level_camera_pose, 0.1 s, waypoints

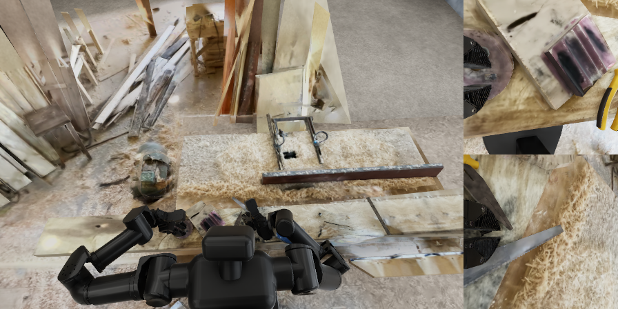R 41 1299 495, -30 79 54, 88 1 47, 8. L -280 1292 419, 40 92 3, 6 1 -100, 21. Camera 1317, -2 83 56, 100 3 0
R510825374470579554588501547008 L430823355540592503506501400021

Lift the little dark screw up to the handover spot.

R511825374471579554588500548000 L430823355541591502505500400022
